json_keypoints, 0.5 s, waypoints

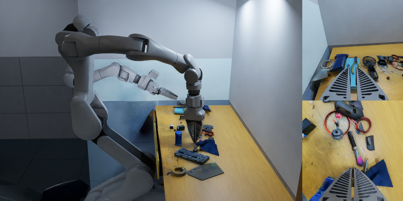R 587 -153 26, 6 -2 -100, 94 -33 6, 3. L 467 256 101, 91 -1 -42, -1 -100 1, 17. Camera 539 -1766 817, -10 93 -34, 99 11 0
{"right": {"points": [579.6, -151.0, 145.8, 576.3, -149.3, 25.4, 598.0, -156.9, 26.8]}, "left": {"points": [358.1, 257.6, 151.8, 466.7, 237.7, 101.4, 467.1, 274.7, 101.2]}}

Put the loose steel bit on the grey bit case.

{"right": {"points": [574.3, -208.1, 192.6, 569.2, -206.3, 72.3, 587.9, -213.3, 73.1]}, "left": {"points": [358.0, 257.6, 151.7, 466.7, 237.4, 101.4, 467.1, 274.9, 101.2]}}
